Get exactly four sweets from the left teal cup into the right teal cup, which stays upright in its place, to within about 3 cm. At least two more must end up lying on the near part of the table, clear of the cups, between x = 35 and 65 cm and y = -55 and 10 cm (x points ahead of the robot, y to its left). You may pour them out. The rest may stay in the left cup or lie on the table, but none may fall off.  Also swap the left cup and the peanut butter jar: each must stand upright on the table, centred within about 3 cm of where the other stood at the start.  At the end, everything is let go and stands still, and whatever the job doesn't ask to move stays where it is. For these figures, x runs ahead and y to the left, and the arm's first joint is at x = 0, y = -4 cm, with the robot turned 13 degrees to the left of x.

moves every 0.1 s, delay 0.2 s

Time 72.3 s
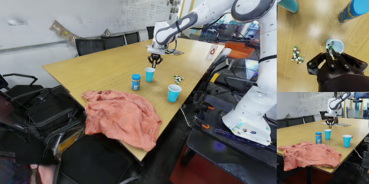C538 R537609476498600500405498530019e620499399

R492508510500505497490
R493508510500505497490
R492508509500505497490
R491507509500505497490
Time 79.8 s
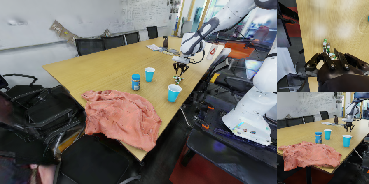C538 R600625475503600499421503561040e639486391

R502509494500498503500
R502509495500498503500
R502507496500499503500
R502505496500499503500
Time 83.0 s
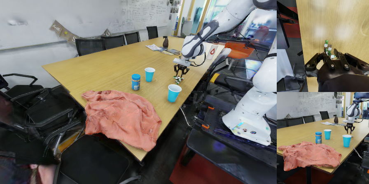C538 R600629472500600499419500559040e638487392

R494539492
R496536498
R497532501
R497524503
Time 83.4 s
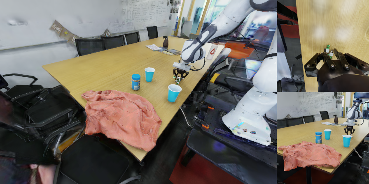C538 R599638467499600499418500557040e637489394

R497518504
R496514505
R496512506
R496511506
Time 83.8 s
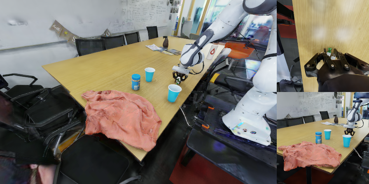C538 R599643467499600499418499557040e635492398

R496511506
R496511506
R496511507
R496511507
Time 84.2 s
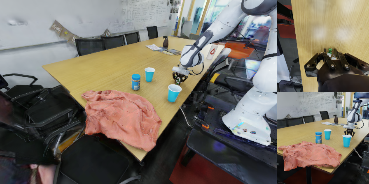C538 R599645466499600499418499557040e635492399

R496511507
R496510507
R496510507
R496505507500499498460
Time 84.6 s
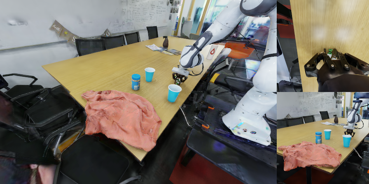C538 R599646466499600499418499557040e635493399

R496501507500499498460
R497500506500499498463
R497500505500499498472
R498500504500499498481
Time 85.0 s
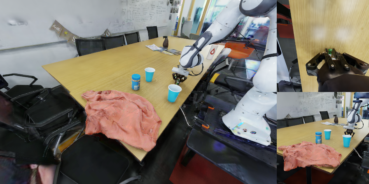C538 R599646467498600500418499557019e635493399

R498500504500499498491
R498493504499499498492
R498486504499499498492
R497472504499499498492
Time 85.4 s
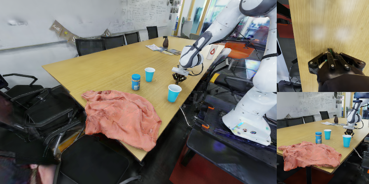C538 R599646467498600500418499557008e635493399

R497460503
R488455503499500498492
R479455503
R468462503498502498492
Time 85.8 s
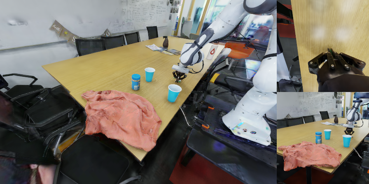C538 R598637469498600501418498557008e636490395

R460469504498504498492
R456475505498506498492
R454479507498506498492
R455480508498506498492
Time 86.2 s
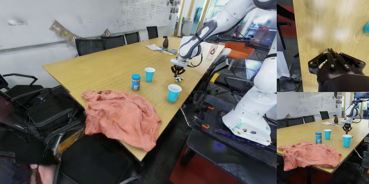C538 R587625470498600501418498557008e636487390

R455480509498506498492
R455481511498507497492
R454483511498507497492
R453485512498507497492
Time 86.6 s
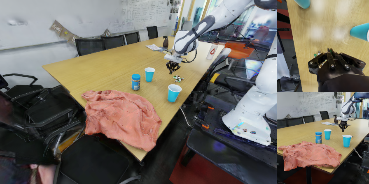C538 R574618471498600501419497559008e633487389

R453486512498506497492
R452489512498506497492
R451491512498506497492
R450495511498507497492
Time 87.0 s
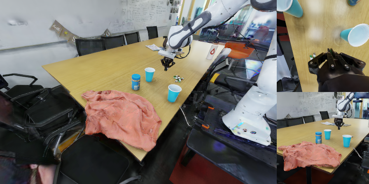C538 R561611473497600501421497561008e629489390

R448499510498507496492
R448504509499507496492
R450507508499507496492
R462509508499506496492
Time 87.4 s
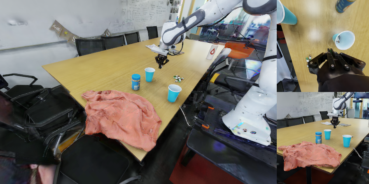C538 R549609474497600500423498564008e624493392

R468509508499505496492
R473508508499505496492
R475506507500505496492
R477506506500505496492
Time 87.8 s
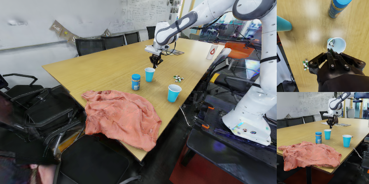C538 R539610475497600499424498566008e619498395

R480506504500504496492
R484506504500504496492
R486506504500504496492
R487506504500504496492
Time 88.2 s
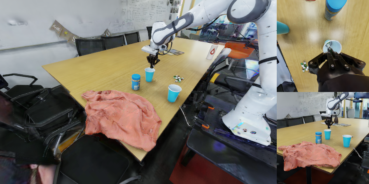C538 R533610475496600499425498566008e616501396

R487506503500504495492
R488506503500504495492
R491506502500504496492
R494506503500504496492
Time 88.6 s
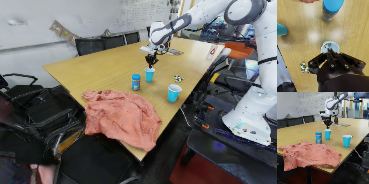C538 R530610476496600499426498567008e614503397

R497506503500504496492
R498506502500504496492
R498506502500504496492
R498505502500503496492
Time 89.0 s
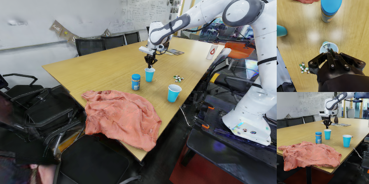C538 R529610476496600499426498567008e613504398

R498505502500503496492
R498505501500503495492
R499505501500503495492
R499506501500503496492
R498506501501503496492
R498506502501503496492
R498506502501503496492
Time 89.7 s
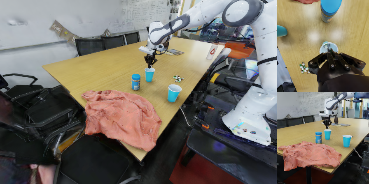C538 R529610476497600499426498567008e613504398

R499506502501503496492
R499506502501503496492
R499506502501503496492
R499506502501503496492
R499506502501503496492
R499505502501503496492
R500503503501502496492
R500501503501501497492
R502500504
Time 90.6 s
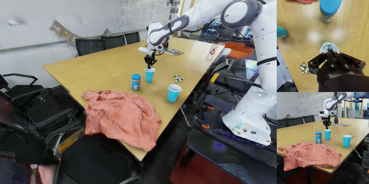C538 R528611475498600499428500569008e612505398

R503499504
R503499503
R503499503
R503500502
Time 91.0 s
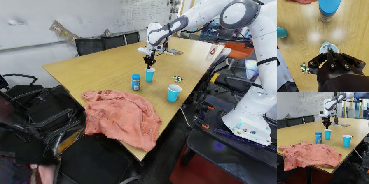C538 R528612476499600499428500569008e611506398

R502500502
R502500501
R502500501
R501506502
R501512503
R500522503
R499530504
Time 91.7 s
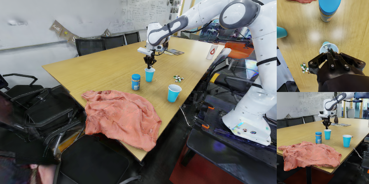C538 R528613476500600498428501569008e611507399

R498530505
R498527506
R497517506502500501514
R497508506502500501511
